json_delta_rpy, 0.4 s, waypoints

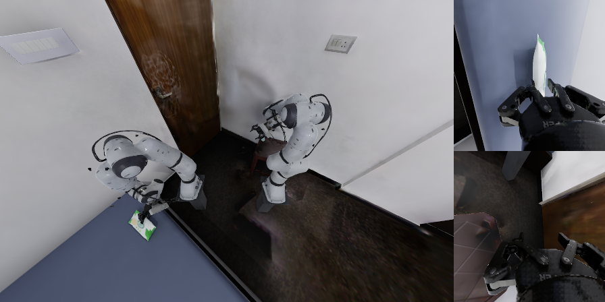R 447 -194 223, 5 68 -73, 51 61 61, 88. L -304 651 50, -64 37 -67, -58 34 74, 39. Camera -457 5 1114, 62 4 -79, 4 -100 -2

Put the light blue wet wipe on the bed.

{"right": {"position": {"x": 19.1, "y": -33.3, "z": -15.0}, "rotation": {"roll": -13.7, "pitch": -2.2, "yaw": 7.6}}, "left": {"position": {"x": 22.1, "y": -13.4, "z": 30.0}, "rotation": {"roll": 0.0, "pitch": 0.1, "yaw": 0.1}, "grip": 0.56}}
